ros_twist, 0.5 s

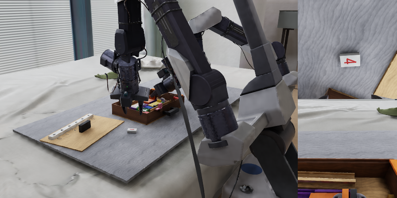R 381 -26 63, 79 -4 -61, -5 -100 0, 16. L 296 234 90, 17 -33 -93, 89 45 1, 45. Camera -256 941 436, 54 -78 -32, -82 -57 0

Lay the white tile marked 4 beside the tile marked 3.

right_twist: {linear: {x: 0.000, y: 0.000, z: 0.000}, angular: {x: 0.00, y: 0.00, z: 0.00}}
right_gripper: {position: 0.000}
left_twist: {linear: {x: -0.006, y: 0.012, z: -0.011}, angular: {x: -0.02, y: -0.01, z: 0.05}}
left_gripper: {position: 0.046}
